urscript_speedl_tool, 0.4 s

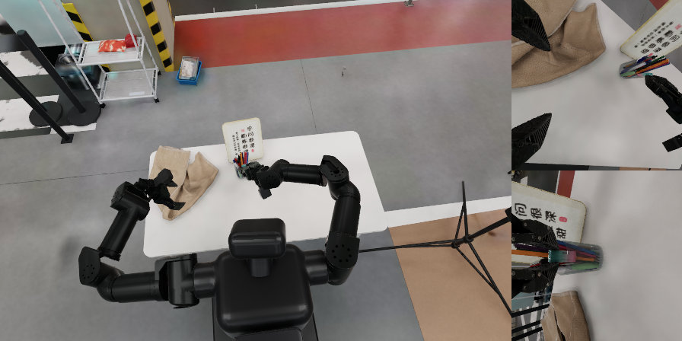R -87 1314 739, -33 74 59, -87 0 -49, 21. L -364 1269 566, 50 82 28, 47 0 -88, 95. Camera 1437, -2 88 48, 100 2 0

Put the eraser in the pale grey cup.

speedl(in_tool([0.014, 0.000, 0.016, 0.00, 0.00, 0.00]), a=5) # right
rq_move(213) # right
speedl(in_tool([0.000, 0.000, 0.000, 0.00, 0.00, 0.00]), a=5) # left
rq_move(0) # left
